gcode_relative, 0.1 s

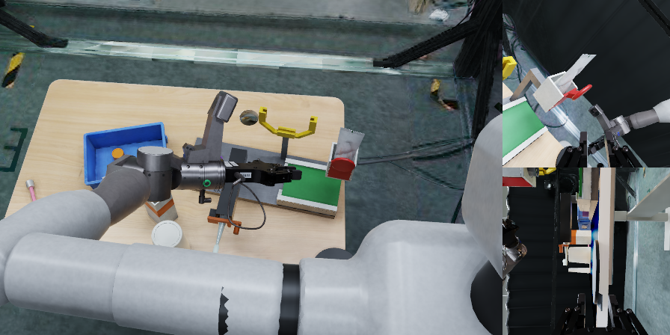R 203 -8 4, 35 94 0, 0 0 -100, 29. L 332 187 256, 24 -93 -29, -64 -37 67, 21. Camera -147 225 1115, 49 4 -87, 8 -100 0

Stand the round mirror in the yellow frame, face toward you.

T1 G91 G1 X0.0 Y0.0 Z0.0 A0.0 B0.0 C0.0 S28.3
T2 G91 G1 X0.0 Y0.0 Z0.0 A0.0 B0.0 C0.0 S21.5
